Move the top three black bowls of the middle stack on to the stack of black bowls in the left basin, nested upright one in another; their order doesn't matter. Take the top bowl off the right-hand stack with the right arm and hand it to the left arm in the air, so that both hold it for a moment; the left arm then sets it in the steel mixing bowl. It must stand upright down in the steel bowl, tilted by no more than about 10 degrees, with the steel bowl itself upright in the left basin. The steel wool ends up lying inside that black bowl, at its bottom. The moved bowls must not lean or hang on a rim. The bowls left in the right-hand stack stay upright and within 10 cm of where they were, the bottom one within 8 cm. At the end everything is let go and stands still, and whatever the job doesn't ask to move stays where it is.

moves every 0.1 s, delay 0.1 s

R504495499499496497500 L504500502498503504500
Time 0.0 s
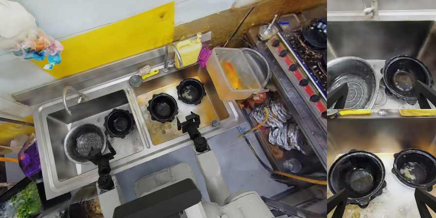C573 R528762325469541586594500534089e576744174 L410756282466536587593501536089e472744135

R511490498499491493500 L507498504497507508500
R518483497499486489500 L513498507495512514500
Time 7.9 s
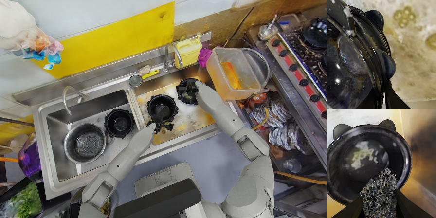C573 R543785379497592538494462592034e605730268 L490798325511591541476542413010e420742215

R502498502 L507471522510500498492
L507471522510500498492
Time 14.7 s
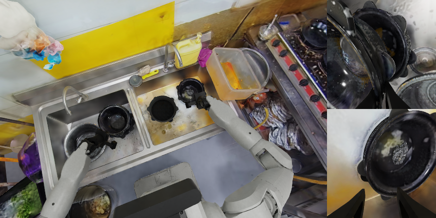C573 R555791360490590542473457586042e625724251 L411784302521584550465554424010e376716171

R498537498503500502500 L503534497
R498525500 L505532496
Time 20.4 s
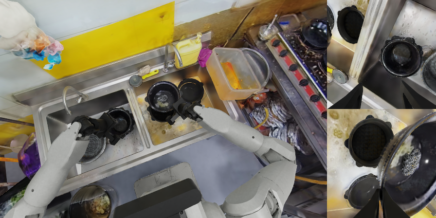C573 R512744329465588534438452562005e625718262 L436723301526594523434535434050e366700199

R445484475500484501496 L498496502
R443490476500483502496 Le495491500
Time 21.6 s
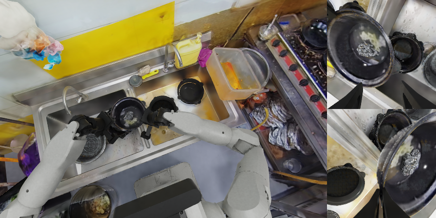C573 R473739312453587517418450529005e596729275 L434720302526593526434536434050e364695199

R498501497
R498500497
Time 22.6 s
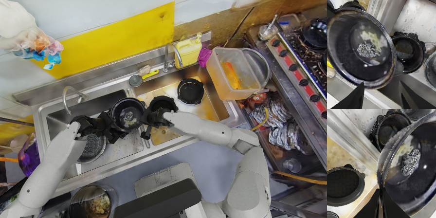C573 R472739311453587516418450529005e596729275 L434724303526593526435537434045e364696198

L500536499500500498492
L504529502503500497495
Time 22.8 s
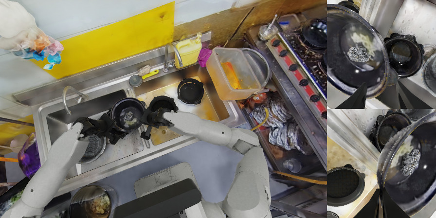C573 R472739311453587516418450529005e596729275 L434732303527593526435537433039e364698196

L505524502503500497493
L504522502503500497500
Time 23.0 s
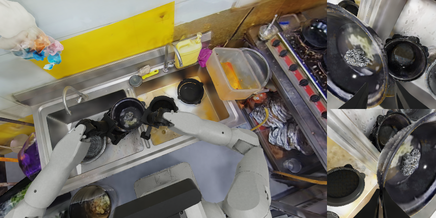C573 R472739311453587516418450529005e596729275 L434737304529592528436540434034e365699195

L503514500501500498468
L501507498500500499470
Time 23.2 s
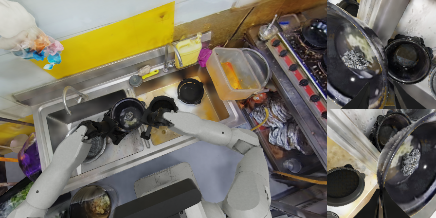C573 R472739311453587516418450529005e596729275 L435740304530590530437543435024e366701193

L501502499500501500484
hold
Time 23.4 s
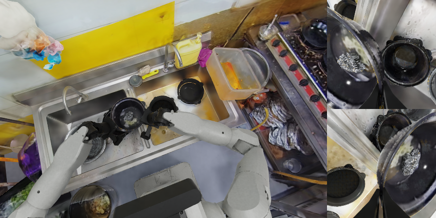C573 R473739311453587516418451529005e596729275 L435742304531590530438543434005e366701193

hold
hold
hold
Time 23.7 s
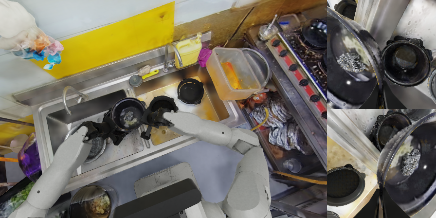C573 R473739311453587516418451529005e596729275 L435742304531590530438543435005e366701193

hold
hold
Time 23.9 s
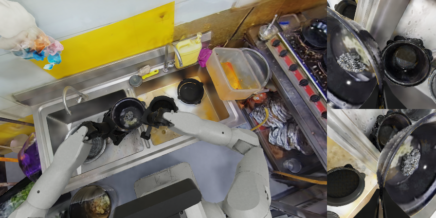C573 R472739311453587516418450529005e596729275 L435742304531590530438543435005e366701193

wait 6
R500501500500500500516
R500501500500500500516
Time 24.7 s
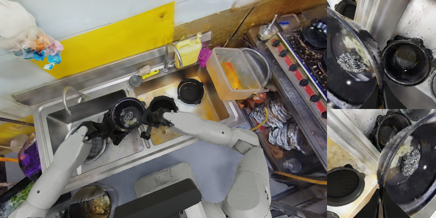C573 R472739311453587516418450529005e596729275 L435742304531590530437543435005e366701193

R500501501500501500513
R502502502 L502499500
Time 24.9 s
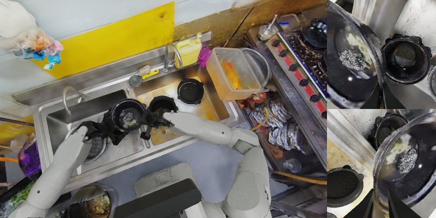C573 R471737311451586516419449528019e596729275 L434743303529591529436541435004e366701193

R504505499 L503495503
R503505499 L501492506
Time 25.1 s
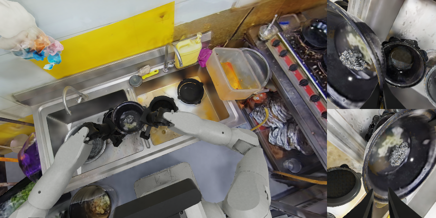C573 R471737311451585517419448528019e596729275 L434745302529592528436540434004e366702192

R504501499499500498517 L501494504
R504497499499500499517 L501497502
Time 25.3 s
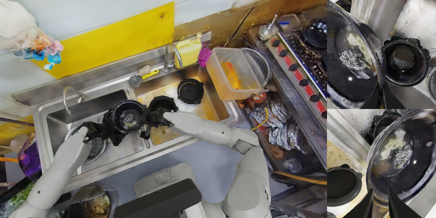C573 R472737311451586516419449528023e596729275 L434743303530591529436541435004e366701192

R508488497500500500519
R512480495500500500511
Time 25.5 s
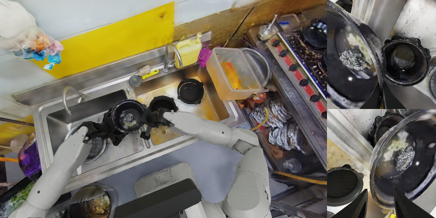C573 R472736310452586516419449528037e596729276 L434743303530591529437542435004e366701193

R521476496500500499518 L492499496500498499498
R527476497500500499513e527479508 L482500491501496499498
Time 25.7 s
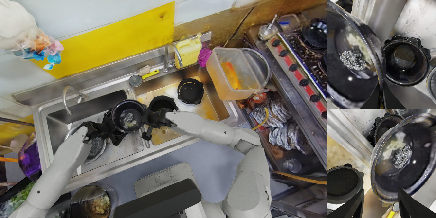C573 R475732309452586515419449528047e598727276 L434743303530591529437542435004e365701192

R535484498501501500517e540475502 L466502482502493499498
R542491501501501499511 L450507475501490501498
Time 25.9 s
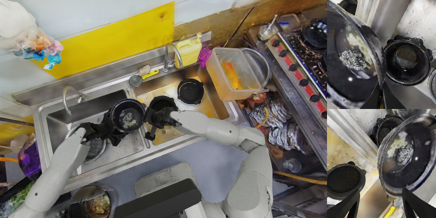C573 R480727308451586515419449528059e603724277 L432741302532589533440546434004e364699188

R545497501501501499515 L443512470500489501498
R543503496499500498510 L444514469500489500498
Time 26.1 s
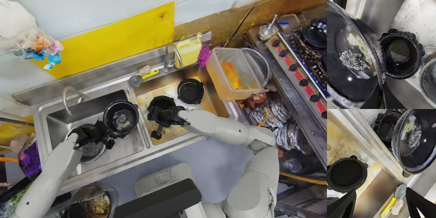C573 R485724310450585517420447528066e609720277 L425742300530588535443547432004e362695182

R527505496499500498505 L464511478499493500498
R519503498499500499505 L464515477499492501498
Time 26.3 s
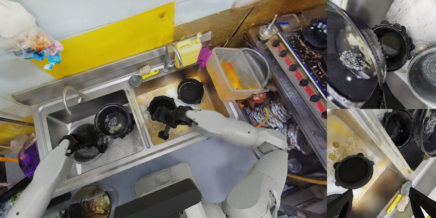C573 R495725309452586517419449529075e619715274 L412744293527588539449547428004e358687172

R515499498500500500505 L460518477500490500498
R511499499 L451525473500488500498
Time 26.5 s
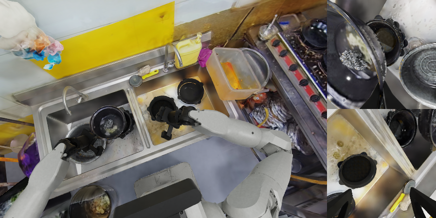C573 R497724309451586517419449529078e623713272 L408746291526587541454549426004e357683167

R508503498 L441531468497487502498
R501502498 L443532471498487501498
